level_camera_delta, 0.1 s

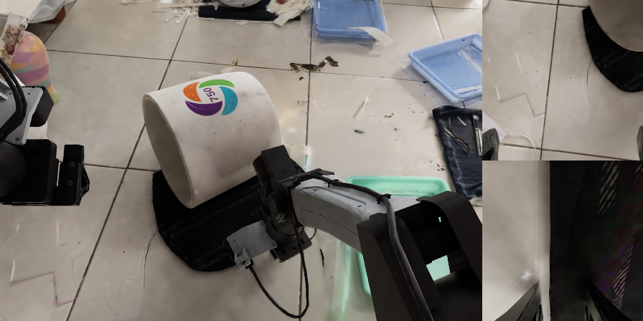R 59 684 349, -12 97 20, -50 -23 84, 32. L -246 392 277, 0 90 45, 100 -1 1, 97. Camera 702, 0 78 63, 100 0 0

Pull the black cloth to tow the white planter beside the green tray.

R497498504500500500499 L500500500500500500501
